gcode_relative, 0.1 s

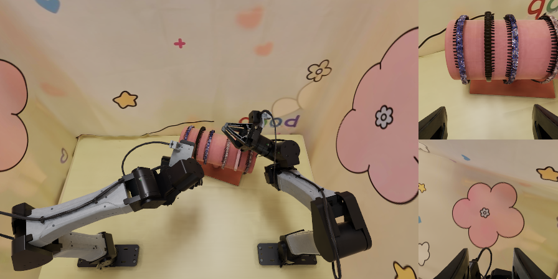R 315 -93 335, 35 89 29, 33 18 -93, 35. L 232 37 263, 76 -20 -62, -26 -97 -1, 69. Camera -98 -22 912, 54 -2 -84, -1 -100 2

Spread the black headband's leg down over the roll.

T1 G91 G1 X0.0 Y0.0 Z0.0 A0.0 B0.0 C0.0 S35.6
T2 G91 G1 X0.0 Y0.0 Z0.0 A0.0 B0.0 C0.0 S70.6
